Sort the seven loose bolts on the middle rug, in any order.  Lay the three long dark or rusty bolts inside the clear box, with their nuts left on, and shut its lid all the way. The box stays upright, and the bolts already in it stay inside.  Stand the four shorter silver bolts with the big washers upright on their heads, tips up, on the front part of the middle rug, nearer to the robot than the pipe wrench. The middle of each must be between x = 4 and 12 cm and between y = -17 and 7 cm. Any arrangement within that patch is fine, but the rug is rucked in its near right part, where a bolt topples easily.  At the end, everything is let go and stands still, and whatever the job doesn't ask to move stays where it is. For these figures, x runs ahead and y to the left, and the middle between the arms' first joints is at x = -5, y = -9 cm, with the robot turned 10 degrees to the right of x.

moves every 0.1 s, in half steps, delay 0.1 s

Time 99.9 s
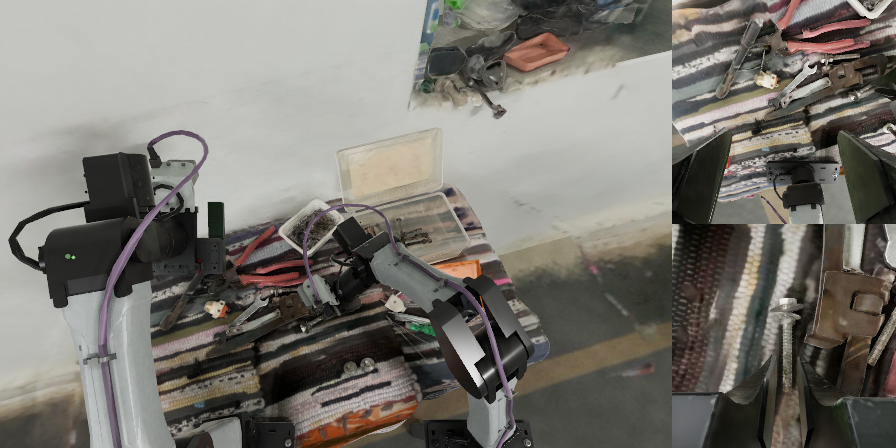C564 R491715296431559459448499585017 L443647306500588547600502497087

R498526500
R500524500
R500516502
R500512500
R500508500
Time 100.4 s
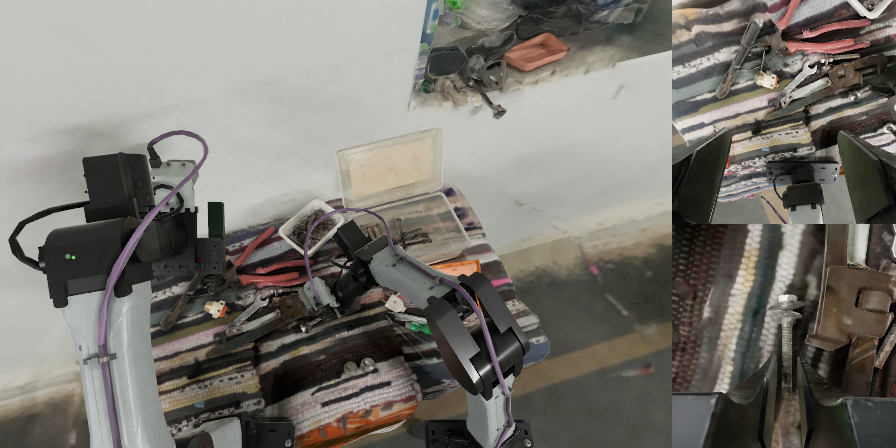C564 R491718296430559459448499585017 L443647306500588547600502497087

R500508500
R502508498
R502508498
R502508498
R502508498
R502508498
R502506498
R502504500
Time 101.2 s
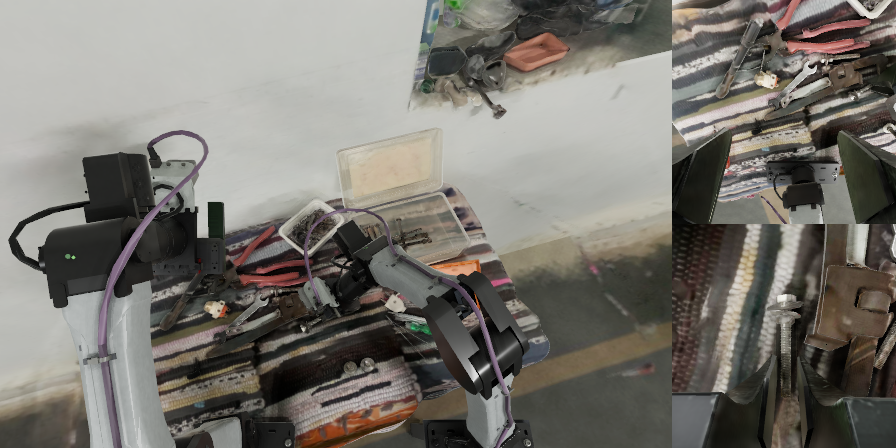C564 R491718296430559459448499585017 L443647306500588547600502497087

hold
hold
R502502500498502498483
R502502500498502498483
R502502500498500498494
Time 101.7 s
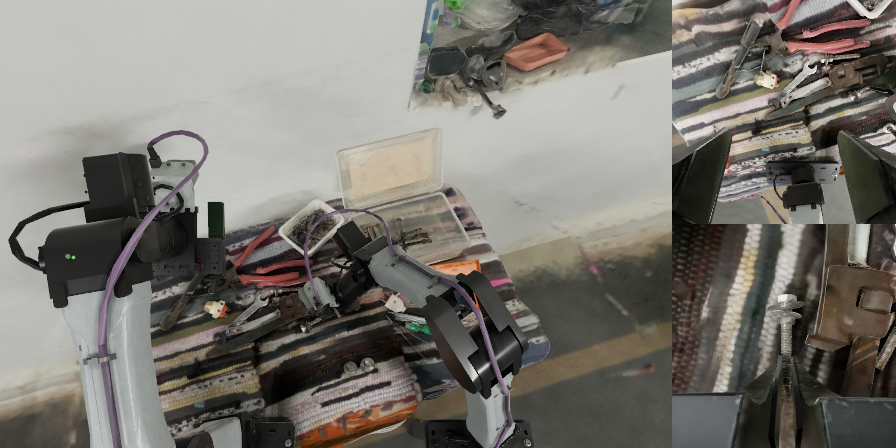C564 R491718296430558458448499585007 L443647306500588547600502497087

R502502500500500500494
R502502500500500498494
R502456500503498494494
R502410500506496491494
R503394492515488482494
R506390487528482474494
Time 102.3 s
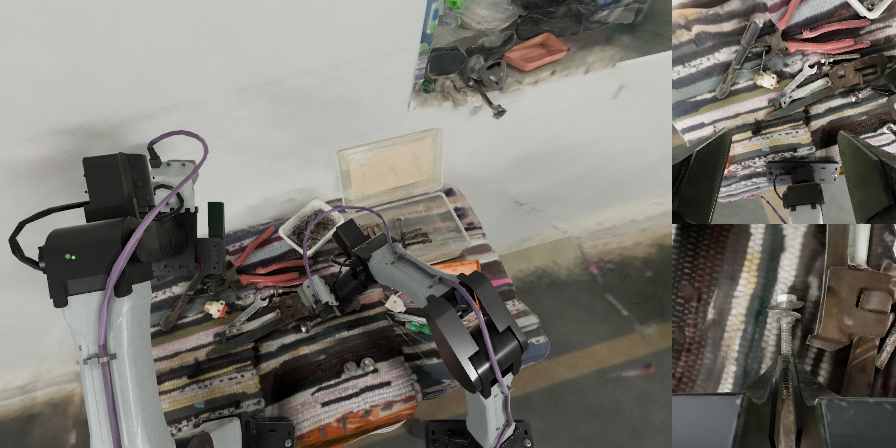C564 R491715296431559458448501586007 L443647306500588547600502497087

R513412472536476467494
R518436462538472462494
R524456465539472460494
R528464474543472460493
R527460480547472461493
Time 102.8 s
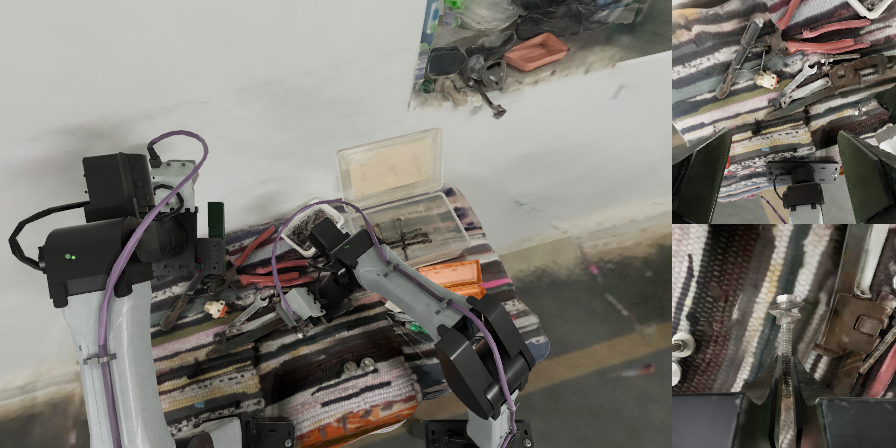C564 R490706291449576459437499578007 L443647306500588547600502497087

R525454484548472463493
R522450487550472465493
R524450490552472466493
R526450492552472468493
R525448494554472468493
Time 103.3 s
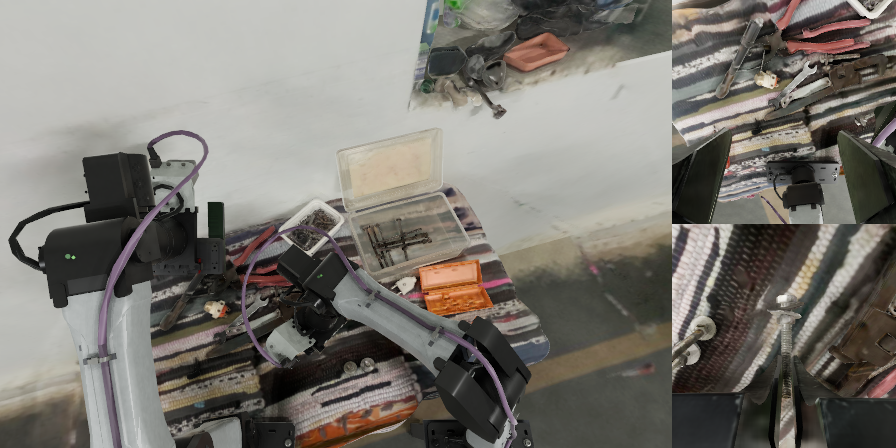C564 R491705284473591470424499565007 L443647306500588547600502497087

R525446496555472470493
R525444496557472473493
R527444496559474475493
R531446497559474475493
R535452495559476475493
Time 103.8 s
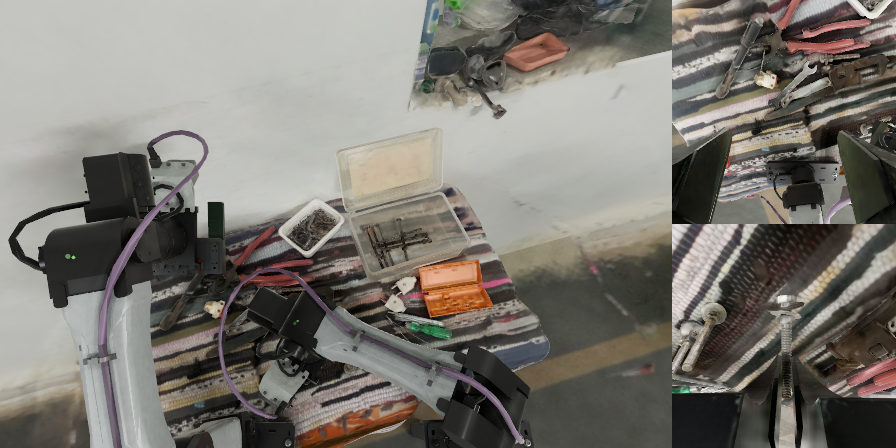C564 R491703278491599490413497549007 L443647306500588547600502497087

R533454497561476475493
R533452499562478479493
R526448502563478484493
R521444505565478488493
R515442508566476492493
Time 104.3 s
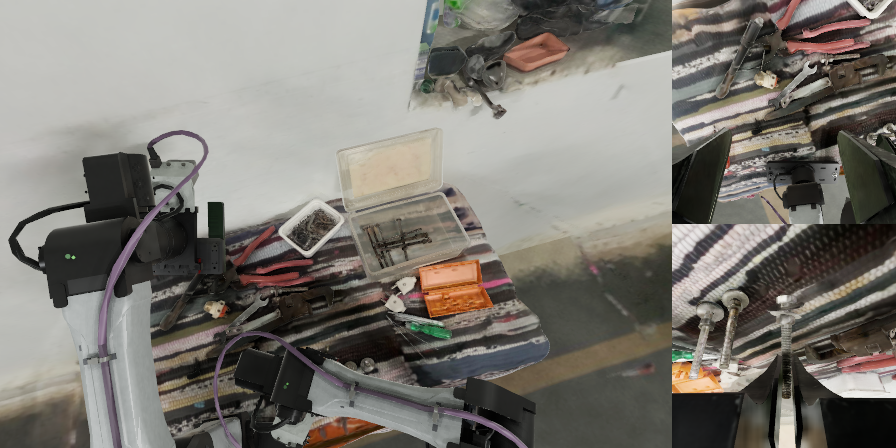C564 R494702272505599515405500531007 L443647306500588547600502497087

R509444509566476494493
R507444509567476496493
R500450510567476498493
R500454510569474501493
R495464517560478505493
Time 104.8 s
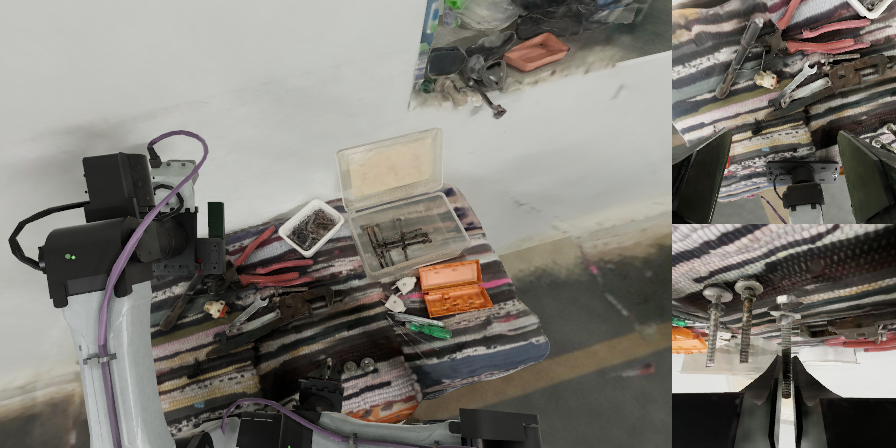C564 R497702267509590542401504513007 L443647306500588547600502497087

R492470525551484510493
R485470528544488513493
R484468526538490514493
R483470520535490512493
R485472518533490509493
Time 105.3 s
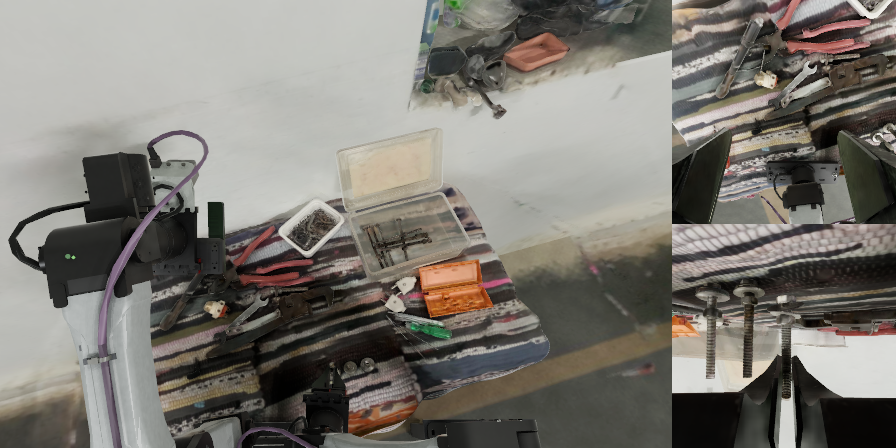C564 R498706267505582557400503505007 L443647306500588547600502497087

R485474516533490507493
R487478516532490505493
R489478517530490505493
R489474517528492504493
R489468517526492504493
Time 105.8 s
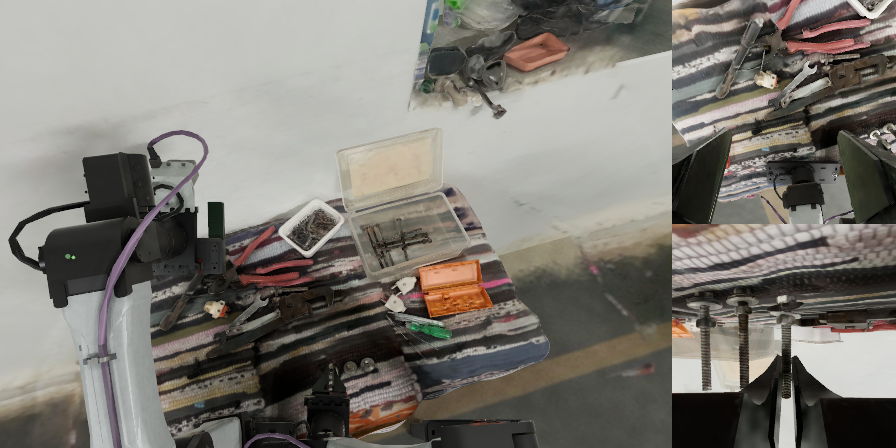C564 R498708267502579561400500503007 L443647306500588547600502497087

R488464514524494502493
R492466515524494502493
R492466515524494500493
R492464513524494500493
R492464513524494500493
